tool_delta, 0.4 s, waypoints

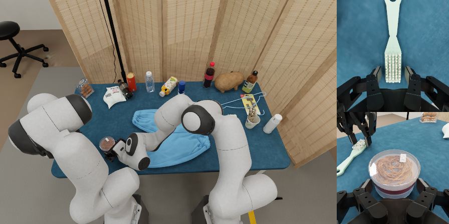R -332 1069 481, -69 53 49, 58 -2 82, 82. L -543 1078 493, 0 100 1, -76 1 -65, 45. Camera 1102, 1 82 57, 100 -1 0

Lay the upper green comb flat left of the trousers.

R492481500502499501461 L500500501499501500501
